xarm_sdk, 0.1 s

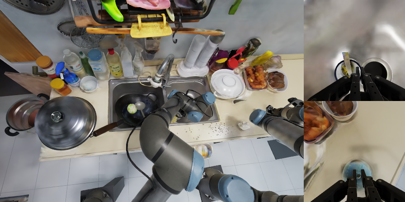R 319 -771 85, 26 -39 -88, -82 -58 1, 15. L 474 -275 -126, 13 27 -95, 80 -59 -6, 7. Camera 183 69 863, 37 -13 -92, -15 -99 8
right.set_servo_cartesian([318.7, -771.4, 84.6, 179.5, -27.8, -54.6])
right.set_gripper_position(147)
left.set_servo_cartesian([473.6, -275.4, -125.8, -176.3, -17.0, 52.6])
left.set_gripper_position(64)

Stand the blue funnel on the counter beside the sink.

right.set_servo_cartesian([318.9, -770.4, 95.3, 179.5, -27.8, -54.6])
right.set_gripper_position(307)
left.set_servo_cartesian([473.5, -275.3, -115.7, -176.3, -17.0, 52.6])
left.set_gripper_position(209)
